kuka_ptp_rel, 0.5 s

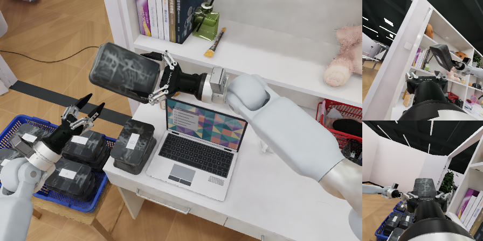R joints 20 68 -61 73 69 15 -36, 557 205 466, 3 100 -3, 94 -2 35, 100. L joints 83 -63 -56 -103 -55 9 39, 528 332 345, 87 -42 26, -49 -81 33, 81. Camera 87 -55 1003, 55 16 -82, 27 -96 0

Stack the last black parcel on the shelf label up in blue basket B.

R: GRIP(59.0)
L: PTP_REL {A1 1.27, A2 -7.77, A3 -2.73, A4 -16.82, A5 -17.72, A6 18.86, A7 -20.73}
L: GRIP(81.6)
